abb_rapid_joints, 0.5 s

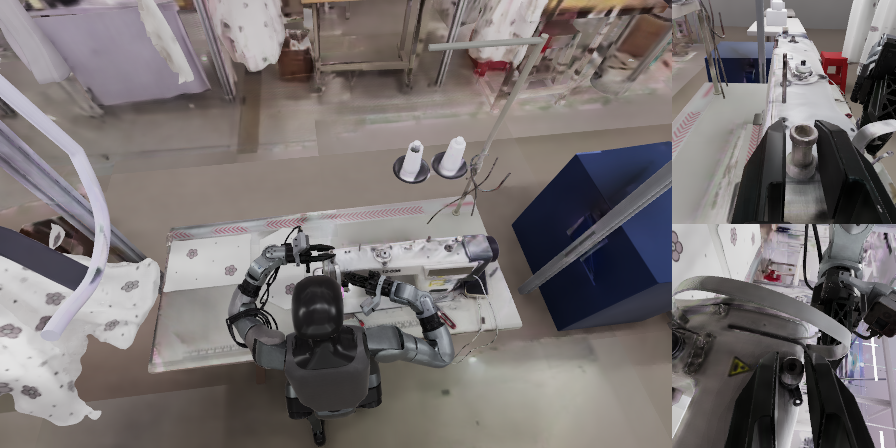R joints -3 -52 -20 -35 -16 -46 33, 204 -71 212, 41 90 -15, -1 17 99, 14. L joints -62 45 -18 -12 -62 40 -46, 272 -28 246, 2 -100 -4, -100 -2 1, 17. Camera -191 -16 1169, 52 -3 -85, -7 -100 -1
T_ROB_R: MoveAbsJ [-3.4,-52.0,-19.7,-34.7,-15.8,-45.8,33.0], vmax, fine, tool0;
T_ROB_R: g_MoveTo 13.8;
T_ROB_L: MoveAbsJ [-61.6,44.9,-17.9,-12.3,-62.5,39.9,-45.9], vmax, fine, tool0;
T_ROB_L: g_MoveTo 17.0;

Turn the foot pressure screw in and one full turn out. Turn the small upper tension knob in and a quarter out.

T_ROB_R: MoveAbsJ [-19.7,-87.6,-17.6,-39.7,0.6,-32.8,50.4], vmax, fine, tool0;
T_ROB_R: g_MoveTo 7.1;
T_ROB_L: MoveAbsJ [-80.9,33.5,-30.5,28.5,-49.6,23.6,-90.8], vmax, fine, tool0;
T_ROB_L: g_MoveTo 10.6;
